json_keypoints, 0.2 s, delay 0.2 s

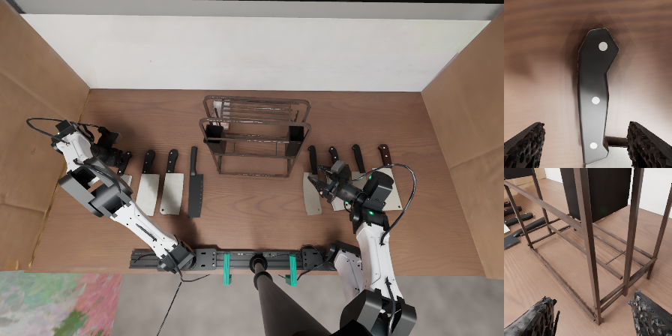R 261 -180 196, 64 73 -26, 75 -66 -2, 45. L 364 565 54, 18 -2 -98, -15 -99 -1, 56. Camera -8 39 895, 38 -1 -93, 0 -100 1
{"right": {"points": [184.8, -267.3, 227.0, 236.5, -158.5, 196.2, 285.4, -201.7, 194.8]}, "left": {"points": [341.4, 567.8, 172.1, 357.7, 527.5, 53.9, 369.3, 602.8, 54.4]}}

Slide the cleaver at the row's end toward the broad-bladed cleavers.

{"right": {"points": [184.9, -267.4, 226.8, 236.2, -158.3, 196.2, 285.6, -201.7, 194.8]}, "left": {"points": [337.6, 563.9, 144.8, 351.5, 521.7, 27.0, 363.2, 597.0, 26.1]}}
